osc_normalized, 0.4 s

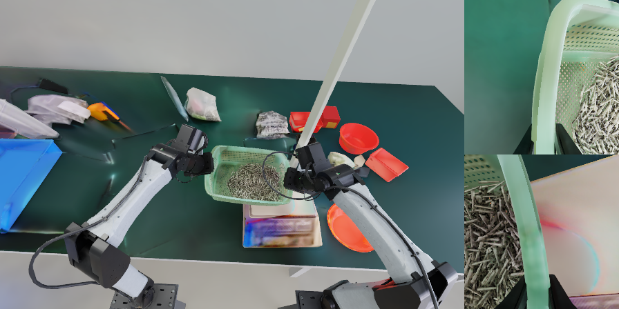R 336 -166 247, 48 17 -86, -11 -96 -25, 15. L 375 118 257, 46 -37 -81, -4 -92 40, 15. Camera -49 36 865, 63 0 -78, 4 -100 3

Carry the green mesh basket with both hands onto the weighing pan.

[0.064, -0.588, -0.095, 0.013, 0.013, 0.027, 1.00, 0.032, -0.586, -0.092, 0.010, -0.002, 0.039, 1.00]
